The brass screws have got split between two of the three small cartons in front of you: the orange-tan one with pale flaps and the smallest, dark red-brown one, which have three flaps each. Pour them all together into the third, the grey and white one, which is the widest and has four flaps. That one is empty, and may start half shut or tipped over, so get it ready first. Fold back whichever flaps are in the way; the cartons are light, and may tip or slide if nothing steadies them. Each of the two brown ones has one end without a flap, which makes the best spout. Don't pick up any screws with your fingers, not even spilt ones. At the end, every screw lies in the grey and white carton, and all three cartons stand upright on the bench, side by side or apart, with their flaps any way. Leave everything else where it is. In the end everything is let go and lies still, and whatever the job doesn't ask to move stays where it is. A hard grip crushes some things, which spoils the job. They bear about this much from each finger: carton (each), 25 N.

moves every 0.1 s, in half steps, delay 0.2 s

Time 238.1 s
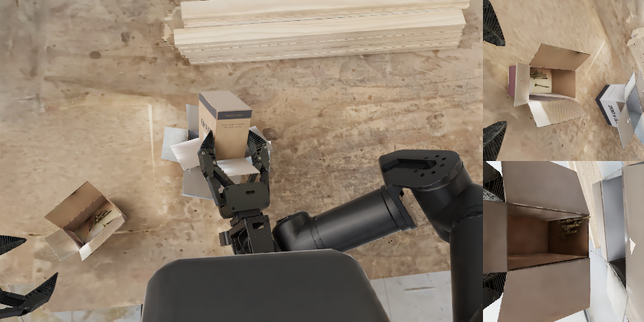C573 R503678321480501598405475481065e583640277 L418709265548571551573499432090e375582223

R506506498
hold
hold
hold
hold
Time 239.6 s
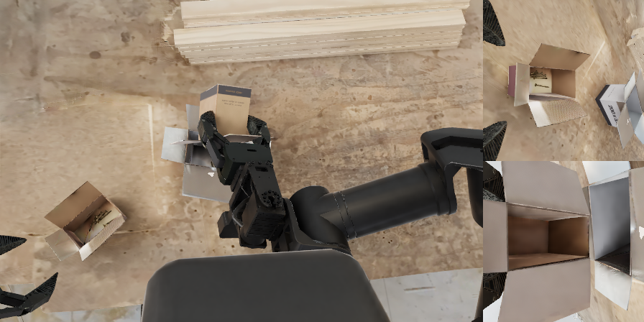C573 R503680331481551584405468498065e595627280 L418709265548571551573499432090e375582223

R518490539440520510500
R531490522447538513500
R546488505457554513500
R549510477455558517500
R544514471457560521500
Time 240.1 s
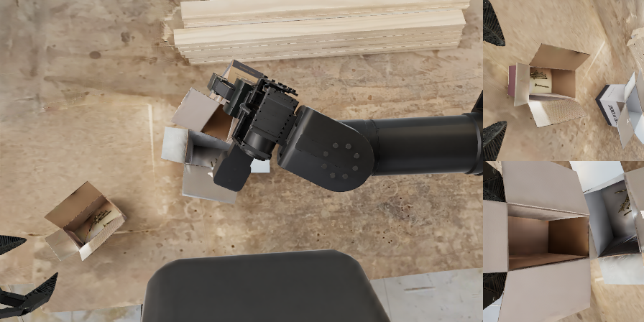C573 R509678337489584553412467533065e599614284 L418709265548571551573499432090e375582223

R550516471459562525500e513540477
R552518469464562528500e522540469
R556520466466562532500
R556520464468562534500
R560520468476564538500
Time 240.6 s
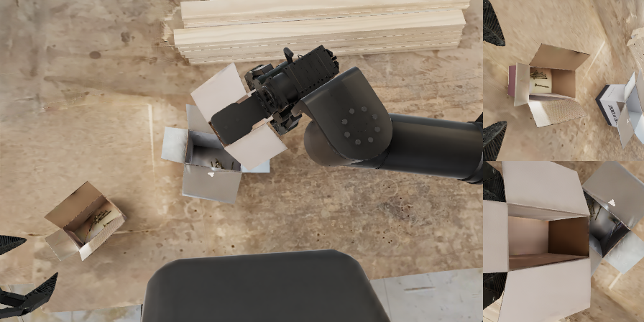C573 R521681330489596525451473583065e601622279 L418709265548571551573499432090e375582223

R560522464478564537500
R564526460482564539500
R564526460489566541500
R569532452491566541500
R569536450493566541500
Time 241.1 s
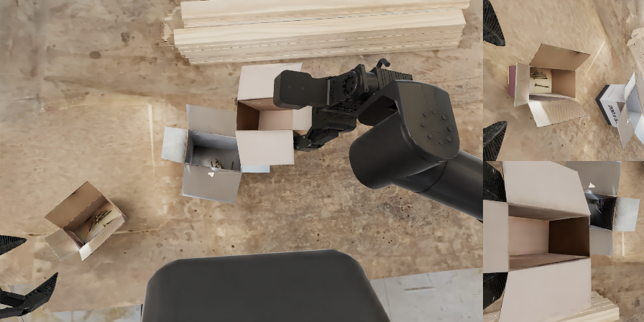C573 R536684324468592521513482598065e611635259 L418709265548571551573499432090e375582223

R571548446498568538500
R572558441500570536500
R570582438502566532500e376576275
R569602442504562528500e349544289
R555608443499550522500
